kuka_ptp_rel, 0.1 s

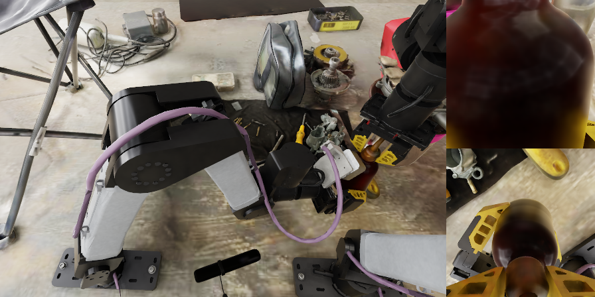R joints -9 72 69 -88 0 34, 181 -258 175, 0 1 -100, -68 -73 0, 27. L joints -67 121 48 64 10 1, 174 -257 81, 21 -96 -17, -98 -22 1, 62. Camera -94 -4 533, 60 3 -80, 4 -100 -1

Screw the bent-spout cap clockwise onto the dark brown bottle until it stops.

R: PTP_REL {A1 -0.13, A2 -0.01, A3 0.15, A4 0.34, A5 -0.22, A6 0.08}
R: GRIP(0.0)
L: PTP_REL {A1 -0.34, A2 -0.02, A3 -0.02, A4 -0.01, A5 -0.31, A6 -0.43}
L: GRIP(20.9)
